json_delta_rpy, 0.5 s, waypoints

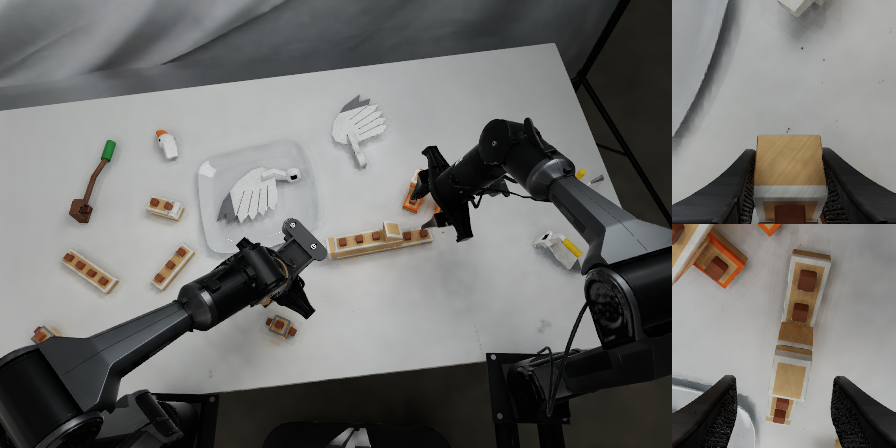R 298 -165 126, 4 40 -92, -98 -17 -12, 51. L 217 96 90, 26 -1 -97, -77 -61 -20, 31. Camera -20 -13 840, 40 1 -92, -11 -99 -6

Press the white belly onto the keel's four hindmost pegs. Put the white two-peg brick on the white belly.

{"right": {"position": {"x": -0.2, "y": 0.0, "z": 0.0}, "rotation": {"roll": 0.0, "pitch": -0.1, "yaw": 0.0}, "grip": 0.52}, "left": {"position": {"x": 6.2, "y": -16.8, "z": 11.1}, "rotation": {"roll": -7.8, "pitch": 4.0, "yaw": 17.5}, "grip": 0.00}}
